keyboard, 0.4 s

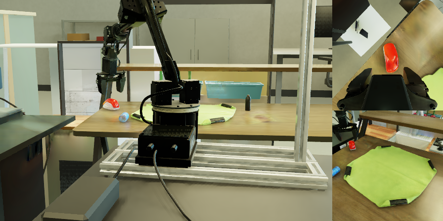R -171 183 1270, -7 99 13, 80 -2 59, 51. Camera 250, 0 19 98, 100 1 0

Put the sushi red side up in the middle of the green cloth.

> a3 f5 w11 i1 q3
